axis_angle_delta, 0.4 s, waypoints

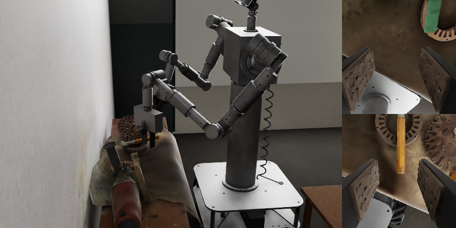R 385 -175 188, 31 14 -94, 40 -92 -1, 39. L 446 175 165, 0 -1 -100, 59 -81 1, 44. Camera 508 1774 888, -10 -93 -34, -99 10 0

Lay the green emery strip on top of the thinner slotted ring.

done
